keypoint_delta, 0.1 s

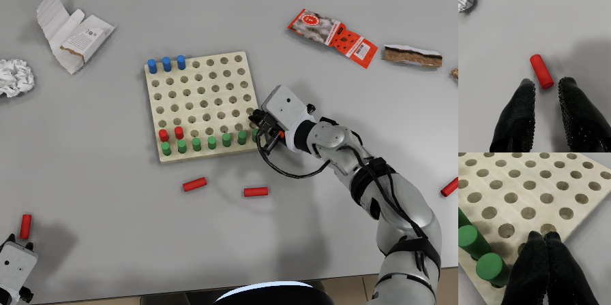R 47 940 401, -70 50 51, 59 -1 81, 0. L -328 927 181, 6 55 83, 82 45 -36, 18. Camera 963, 0 94 34, 100 0 0

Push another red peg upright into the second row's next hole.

R500503498503506497503507497 L496497501517478515479511495
